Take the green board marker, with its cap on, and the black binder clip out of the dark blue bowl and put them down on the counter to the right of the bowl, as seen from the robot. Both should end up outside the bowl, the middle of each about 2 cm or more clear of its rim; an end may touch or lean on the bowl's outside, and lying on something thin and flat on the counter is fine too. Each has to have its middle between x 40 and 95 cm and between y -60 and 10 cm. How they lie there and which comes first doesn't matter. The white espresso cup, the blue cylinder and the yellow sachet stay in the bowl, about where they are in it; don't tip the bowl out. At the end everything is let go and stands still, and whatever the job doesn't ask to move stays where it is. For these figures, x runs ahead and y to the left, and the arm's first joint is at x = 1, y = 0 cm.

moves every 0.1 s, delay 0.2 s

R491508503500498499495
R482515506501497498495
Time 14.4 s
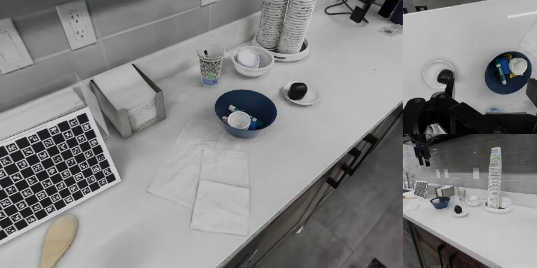C548 R584564384487599502414490450088e665497287

R471524509501495497487
R464530512502493496491
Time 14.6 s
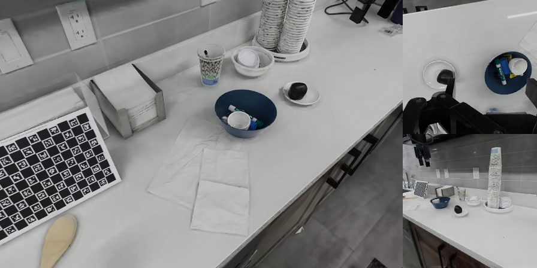C548 R584564385487599502414490450085e665497287

R461532515502492495494
R471522513502494496500
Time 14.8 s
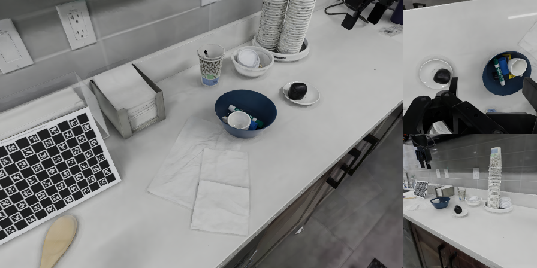C548 R580568385488599502415491448077e662496289

R471519515501494497491
R469518516502494497490
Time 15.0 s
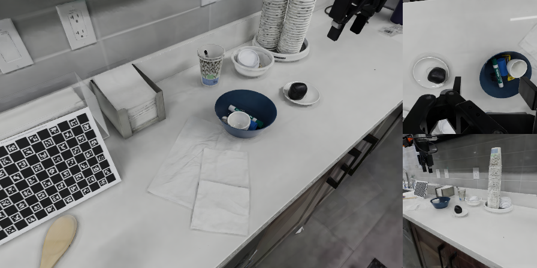C548 R575573386490600502417493445074e659496293

R465521517502493496492
R470517515502494496500
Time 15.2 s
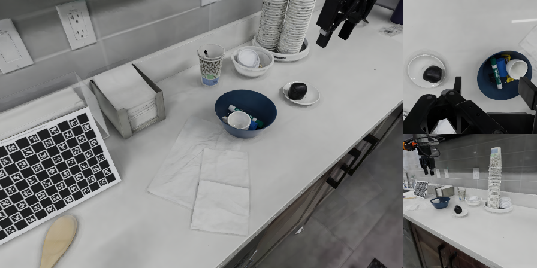C548 R570578388492600502418494443064e655496297

R467520515502494496491
R465521517502493496491
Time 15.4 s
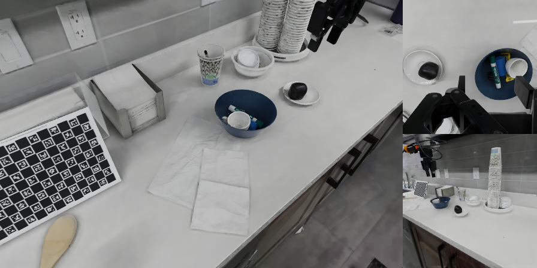C548 R567580389493600502420496441064e653497300

R462524518502493496494
R468519515502494497500
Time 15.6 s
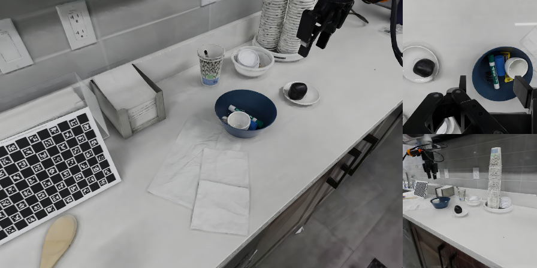C548 R563584390495600503421497438058e649497303

R467521516502494497491
R466521517502494496490
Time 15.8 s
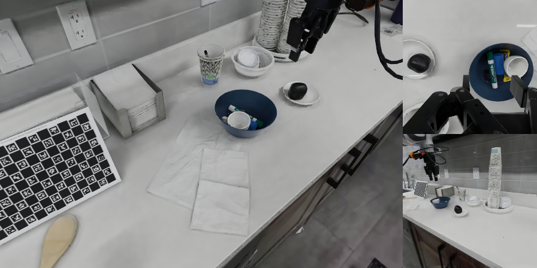C548 R558588391496600503423499436055e646498307

R462524518502493496493
R467518515502495497500
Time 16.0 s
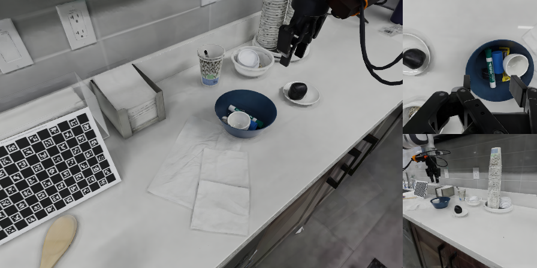C548 R555591393498600503425501434049e642500310

R466521516502494497488
R465523517503493496488
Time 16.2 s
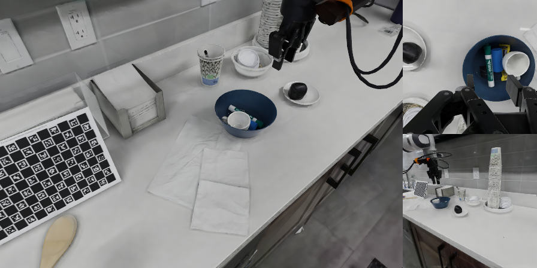C548 R550595394499600504427502431045e638501314

R462526518503492495488
R468521515503493496500
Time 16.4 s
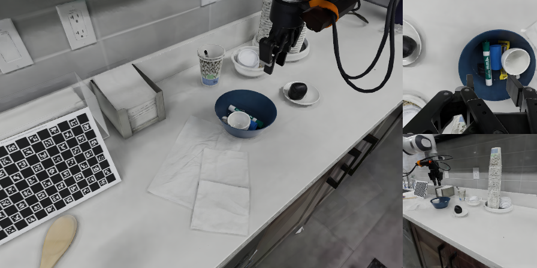C548 R546599396501600504429504429041e635503317

R468525516502494496492
R468527517502494497492
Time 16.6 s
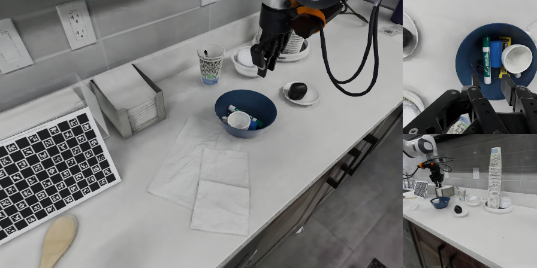C548 R542603397503600506432506427033e631506320

R466531518502494497492
R472524515502495497500
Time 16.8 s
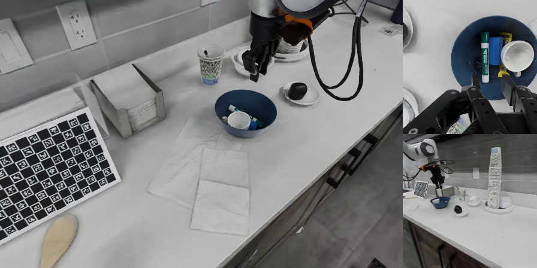C548 R538607398504600506435508425029e627509323

R476526514502496498500
R480525513502498499500
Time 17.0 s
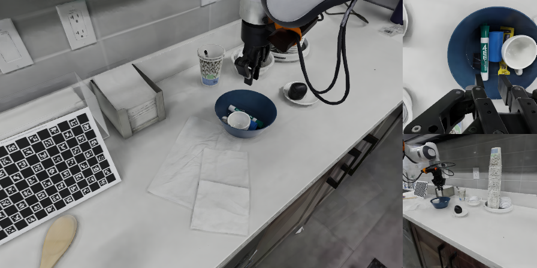C548 R535611400506600507436509423025e623512326

R483523513
R486521512
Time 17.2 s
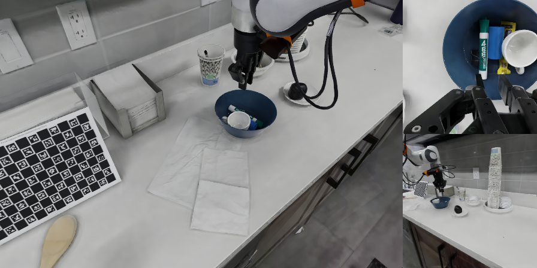C548 R532616401507600507438510422025e620515328

R487517511
R489511509
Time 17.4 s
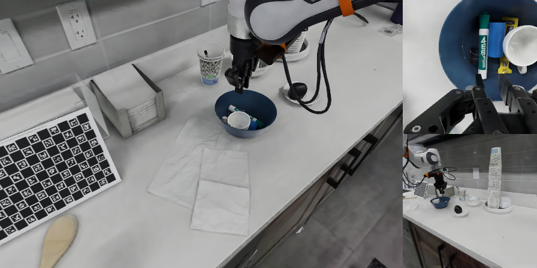C548 R530621402507600507438509422025e618517330

R492508508
R494506507
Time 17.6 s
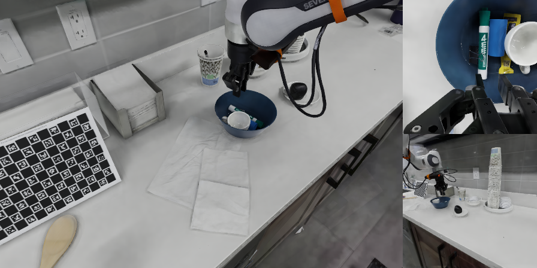C548 R529623402507600507439509422025e617518331

R495506507
R496507507
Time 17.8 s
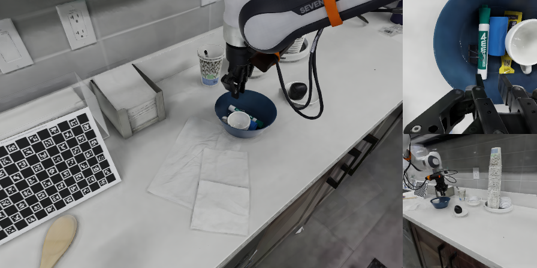C548 R528625403507600507439509421025e616519332

R496508507
R497508507
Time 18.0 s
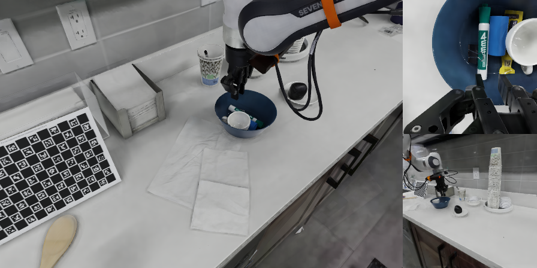C548 R528626403506600507439509421025e616520332

R497505507
R498502507
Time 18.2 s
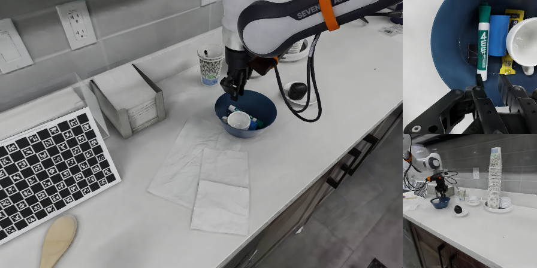C548 R528627403506600507439509421025e616520332

R498499506
R498498506
